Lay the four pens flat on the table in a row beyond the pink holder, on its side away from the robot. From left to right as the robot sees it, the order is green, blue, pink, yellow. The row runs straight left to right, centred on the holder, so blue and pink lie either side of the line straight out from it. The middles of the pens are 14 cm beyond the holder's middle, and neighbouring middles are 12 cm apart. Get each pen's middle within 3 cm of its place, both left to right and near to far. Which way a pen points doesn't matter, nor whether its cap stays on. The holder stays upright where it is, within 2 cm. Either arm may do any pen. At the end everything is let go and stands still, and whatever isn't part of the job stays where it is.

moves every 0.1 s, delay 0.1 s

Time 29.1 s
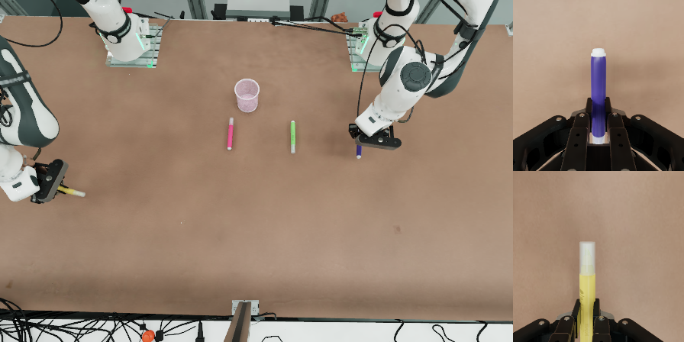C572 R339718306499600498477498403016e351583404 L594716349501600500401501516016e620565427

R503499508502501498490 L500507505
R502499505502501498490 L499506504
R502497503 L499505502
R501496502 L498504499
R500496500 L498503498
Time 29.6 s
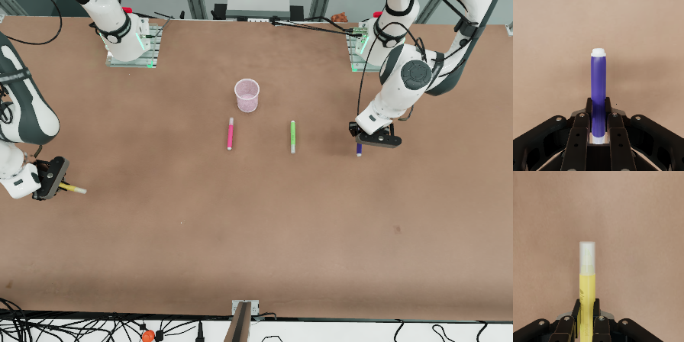C572 R340718308499600500476499403016e352582406 L595716351501600501401500515016e620565428

R500496499 L498503497
R500497499 L499502497
R500498499 L499502498
hold
hold
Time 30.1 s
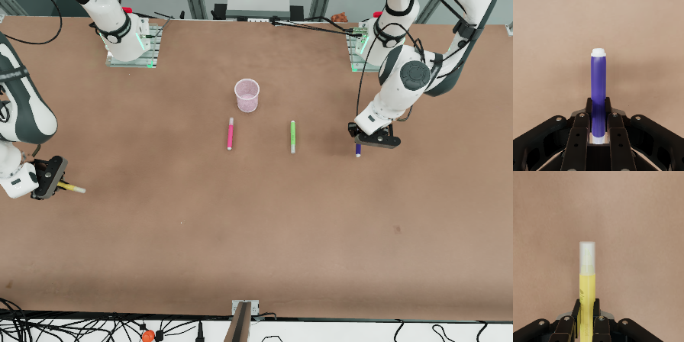C572 R340717309500600500475500403016e351582406 L594717351500600500401500515016e620565427

hold
L501499499
L501499499
hold
hold
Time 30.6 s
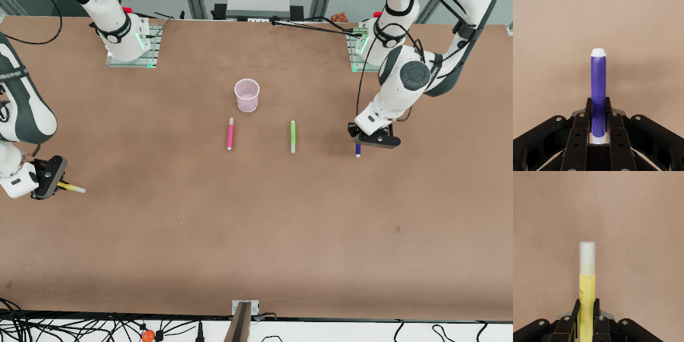C572 R340717309500600500476500403016e351582406 L594717351500600500401500515016e620565427

hold
hold
R508501503500502500490 L491499500
R516501507500504500490 L482499502
R528501514500509500490 L473499503
R537501521500513500490 L468499504500499500490
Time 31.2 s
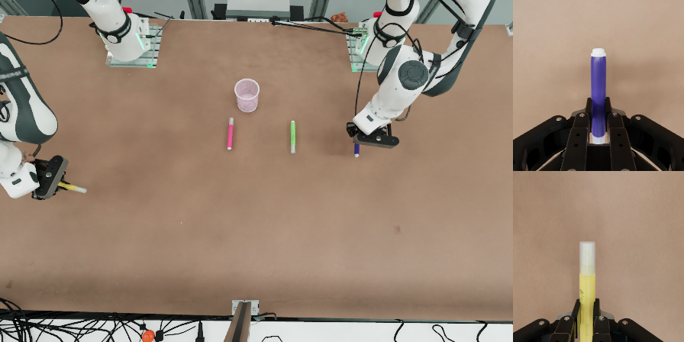C572 R342717309501600500475500403016e352581406 L592717351500600500401500515016e619565427

R543500526500516501490 L466500504
R544497528499517502490 L465502504
R543496528498518502490 L465503504501499499490
R541496528498518502490 L466503504
R539496528497519502490 L467503504
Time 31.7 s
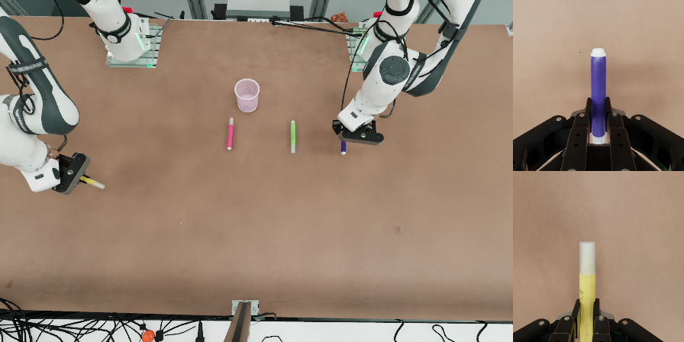C572 R357718316502600502459503409016e357578409 L579716353498600499401498513016e616566427

R538497527497519502490 L467503504501499498490
R538497527497519502490 L468502505
R538497527497518502490 L468502505501499497490
R538497527497518502490 L469502505501500497490
R538497526497518501490 L470502504501500497490
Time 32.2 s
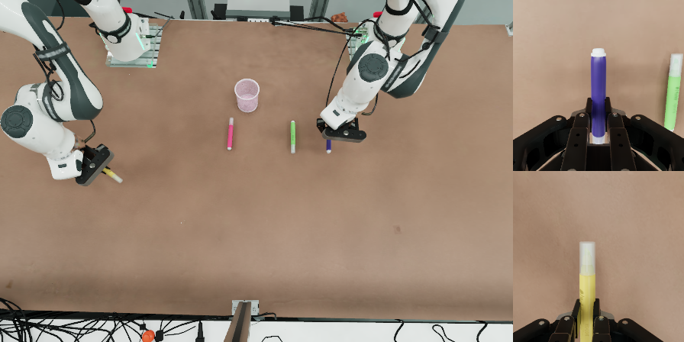C572 R373718325501600502442503419016e363575413 L566716355497600499401497510016e613567425

R537496526497518501490 L470502504501500497490
R537496526497519501490 L470502504501500496490
R537496525497519502490 L470503504501500496490
R538496525497518501490 L470503503501500496490
R538496525497518501490 L470503503501500497490
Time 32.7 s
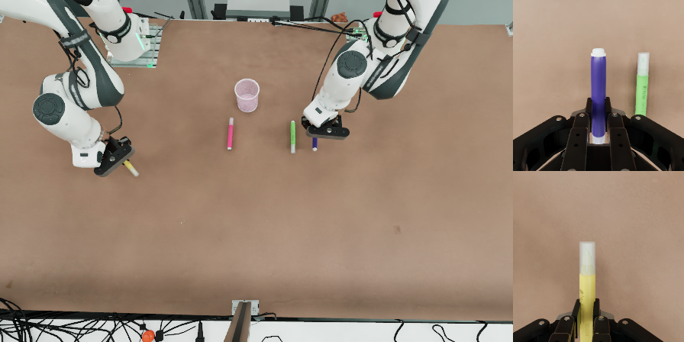C572 R388718333501600503427502432016e369572417 L554716357497600499400497508016e609569424

R538496525497518501490 L470503503501500496490
R538496525497518501490 L470503503501501496490
R538496525497518501490 L470503503500501496490
R539497525497519501490 L469503503500500496490
R539497525497519500490 L470503503500500496490
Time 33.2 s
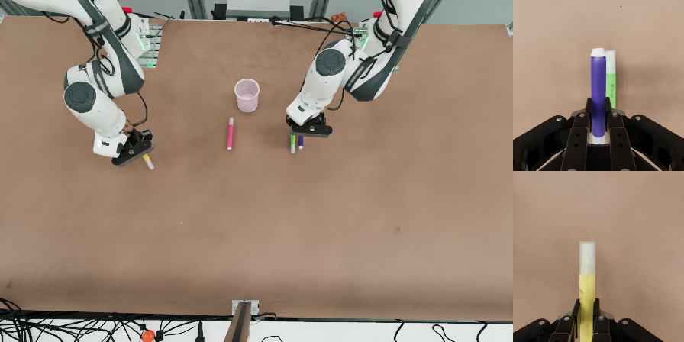C572 R403718341500600503415502448016e374570420 L541716359497600500400497507016e605571422

R540497525496518500490 L470503502500500496490
R540496525496518500490 L470503502500500496490
R540496525497518500490 L470503502500500496490
R540496525497518500490 L470504502500500496490
R540496524497518500490 L470504502500500496490
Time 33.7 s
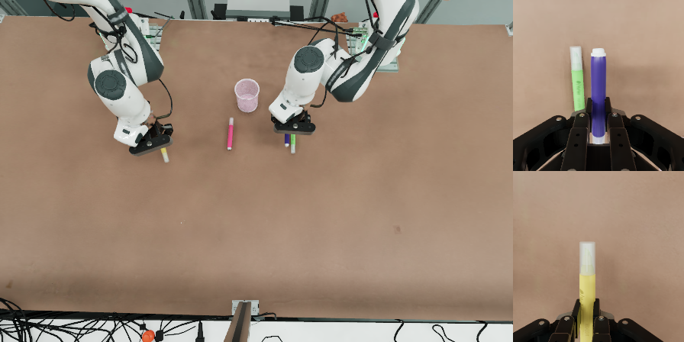C572 R419718350500600503406501466016e379570422 L529716361497600500400497505016e600574420

R539496525497518500490 L470504501500500496490
R539496525497518500490 L470504501499500496490
R539497525497518500490 L470505501499500496490
R539499524497518500490 L471508501499500496490
R540501523497518500490 L472512501499500496490
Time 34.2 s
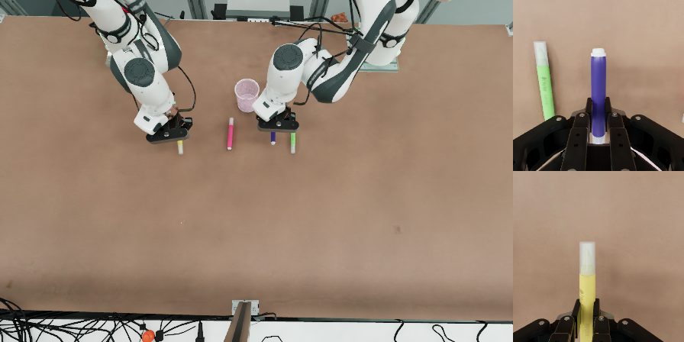C572 R434718358499600502401500485016e384570425 L516716363496600501400496503016e594578418

R537510520497516499490 L476519499499500496490
R534520517497514499490 L480526498499501496490
R524531510497510499490 L488532497499501495490
R516540505498506500490 L494536495499501495490
R508539500498504500490 L498533494498501496490
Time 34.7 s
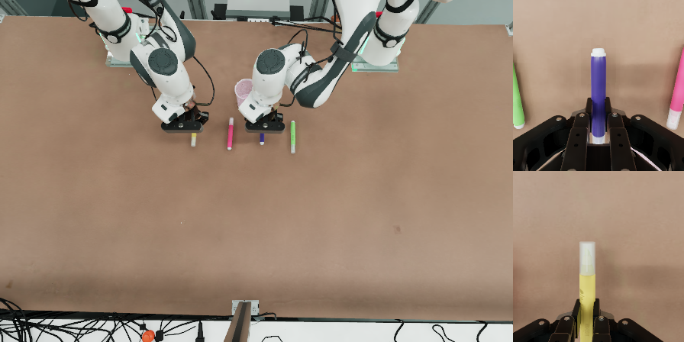C572 R446721366500600502400500501016e388571425 L508722365497600502400497502016e589583415

R504534495497503500490 L500528493497501497490
R503522492497502501490 L500518492497501497490
R503512492496502501490 L501509493497502497490
R504506493496502501490 L501504493496502497490
R504503494496502501490 L501502493496502497490
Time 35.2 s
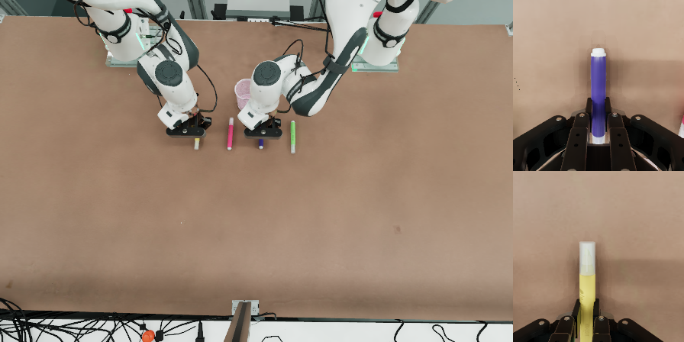C572 R446730367500600503400500502016e392575419 L507730364498600503400497502016e585588412

R503503495496501501490 L502502494496502497490
R503504495496501501490 L503502495497502497490
R502504497497501501533 L502503496497501498534
R502505498498502500533 L501503498498501498534
R501504499499501500533 L501502499499500499534
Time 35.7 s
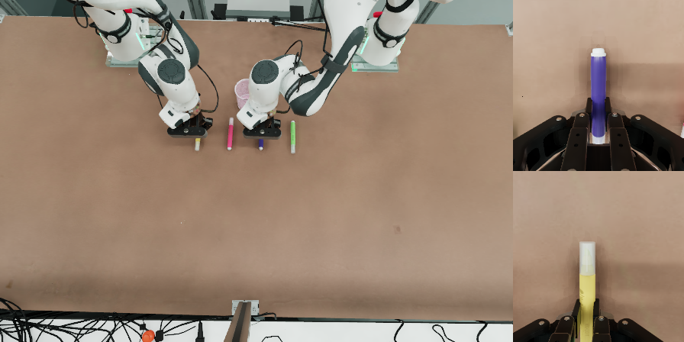C572 R447730366500600500400500503022e393576420 L507730363499600500400499503022e585588412

R499503499500501500522 L500502499500500500522
R499489500500500500540 L501489499501500500540
R499475500500500500540 L501476499501500500539
R497456502500500500539 L509455502501500500540
R493440506501500500525 L518436507501500499528
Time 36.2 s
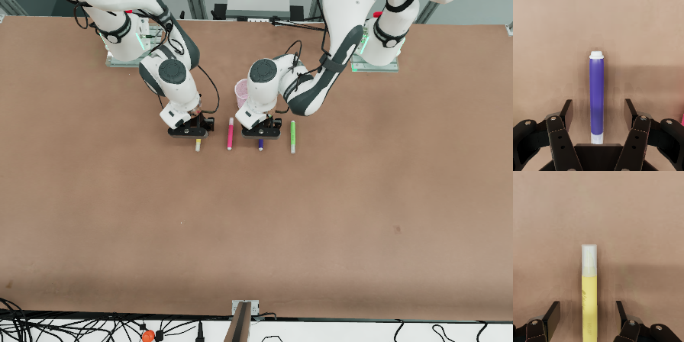C572 R448730364500600499400500504070e393575421 L506728362500600499400500503068e585587414

R488429514501500500512 L534427514502500500514
R483425521 L549426521
R483444523 L545448523503501501500
R477448527503498499500 L553454526503501500500
R474450530503498499500 L556457529504501500500
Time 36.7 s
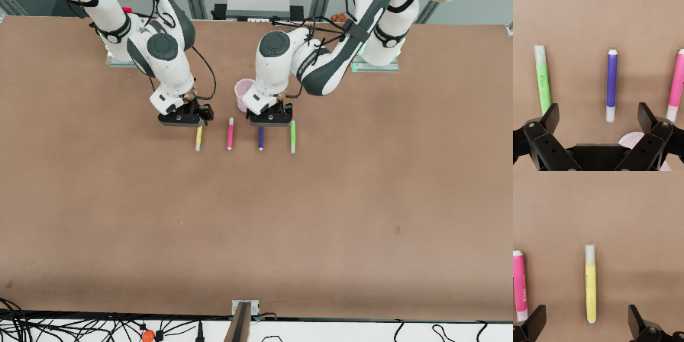C572 R447709365499600497400499505089e385567433 L514707361500600497400500502089e595575422

R472446531503498499500 L561453531504501500500
R471440532503498499500 L565448531503501501500
R477453528502498499500 L551459527
R483469523502497499500 L536473523
R488485519502497499500 L520488519
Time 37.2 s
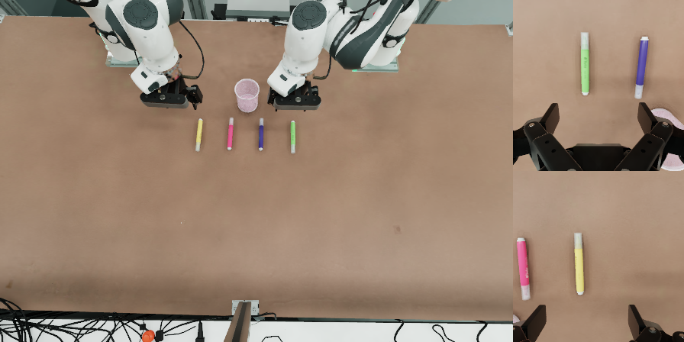C572 R440692370499600497400499506089e377561447 L531691366501600498400501502089e607565435

R492496516503497499500 L511498516503502501500
R494499513504497499500 L506502513504502501500
R495498511503498498500 L505502511504502501500
R495496508502498499500 L505500508503501501500
R496495506 L505498505
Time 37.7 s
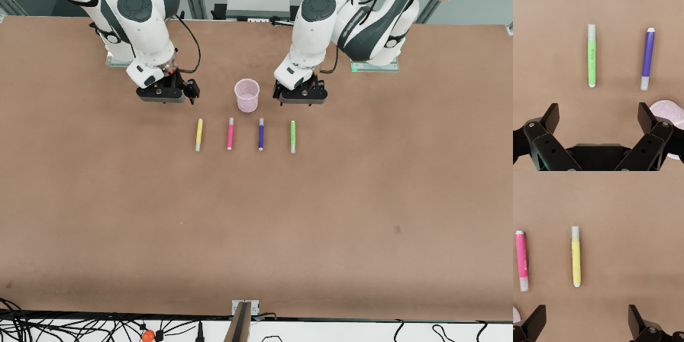C572 R439691373499600499400499505089e375560451 L534690370500600499400500503089e610563439

R497495504 L503496503
R499496503 L502496502
R500498502 L501496502
R500499500 L501498501
hold
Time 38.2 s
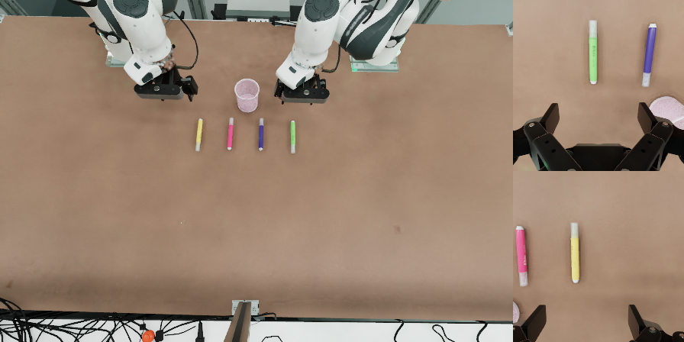C572 R438690375500600499400500503089e373560453 L535690371500600500400500503089e611562440

hold
hold
hold
hold
hold
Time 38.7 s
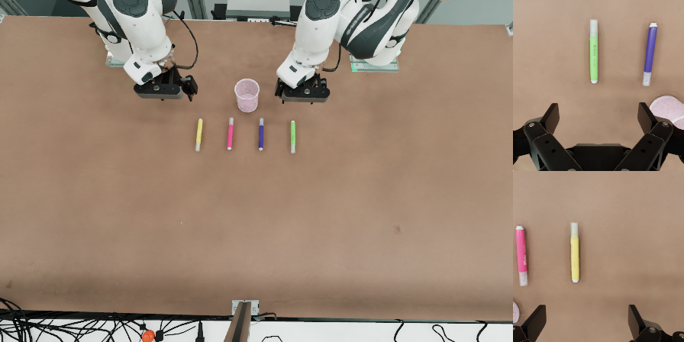C572 R437690375500600499400500503089e373560453 L535689371500600500400500503089e611562441

hold
hold
hold
hold
hold
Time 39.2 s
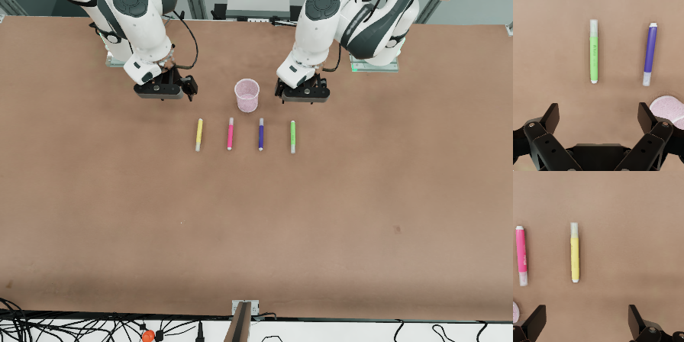C572 R437690375500600499400500503089e373560453 L535689371500600500400500503089e611562441

hold
hold
hold
hold
hold
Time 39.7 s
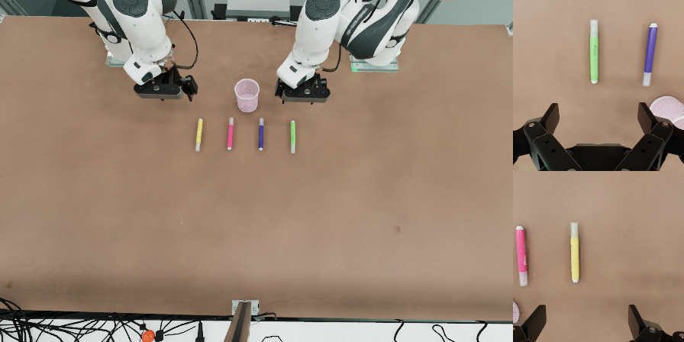C572 R437690375500600499400500503089e373560453 L535689371500600500400500503089e611562441

hold
hold
L498501500
done
